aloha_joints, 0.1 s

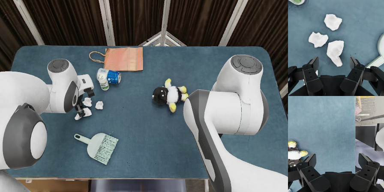R joints -1 -40 -1 -154 -1 111 45, 322 -261 304, -4 0 -100, -100 2 4, 85. L joints 2 10 -2 -144 1 154 17, 466 255 77, 0 1 -100, -89 -46 0, 65. Camera 12 -42 1079, 46 1 -89, 4 -100 1
[0.038, 0.182, -0.032, -2.512, 0.021, 2.694, 0.302, 0.77, -0.015, -0.698, -0.018, -2.684, -0.016, 1.946, 0.782, 1.00]

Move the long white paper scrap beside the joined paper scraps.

[0.048, 0.217, -0.036, -2.503, 0.027, 2.720, 0.326, 0.76, -0.015, -0.698, -0.018, -2.684, -0.016, 1.946, 0.782, 1.00]
